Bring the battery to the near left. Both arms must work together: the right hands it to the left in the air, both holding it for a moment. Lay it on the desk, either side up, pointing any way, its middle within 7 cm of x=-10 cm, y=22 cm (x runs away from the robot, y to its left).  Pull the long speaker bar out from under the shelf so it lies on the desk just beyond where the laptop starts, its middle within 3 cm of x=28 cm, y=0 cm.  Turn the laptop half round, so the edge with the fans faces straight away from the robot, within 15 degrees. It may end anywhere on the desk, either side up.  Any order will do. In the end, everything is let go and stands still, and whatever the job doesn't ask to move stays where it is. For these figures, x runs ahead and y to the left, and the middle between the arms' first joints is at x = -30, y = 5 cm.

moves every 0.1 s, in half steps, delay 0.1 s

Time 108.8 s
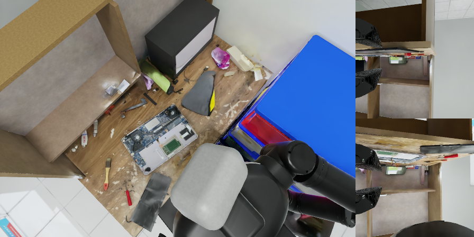C574 R537743253406500533500400500029e635665225 L475768189435500576500400500039e505684125

hold
hold
hold
hold
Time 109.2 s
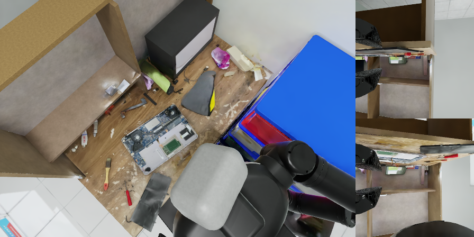C574 R537743253406500533500400500029e635665225 L475768189435500576500400500039e505684125

hold
hold
hold
hold
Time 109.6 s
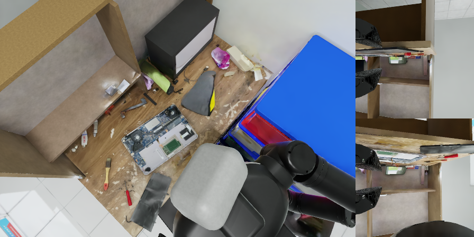C574 R537743253406500533500400500029e635665225 L475768189435500576500400500039e505684125

hold
hold
hold
hold
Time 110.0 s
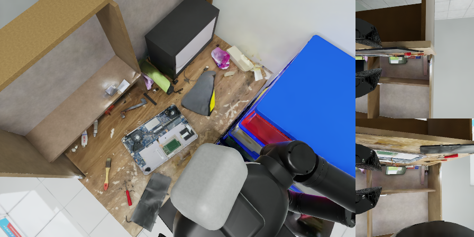C574 R537743253406500533500400500029e635665225 L475768189435500576500400500039e505684125

done
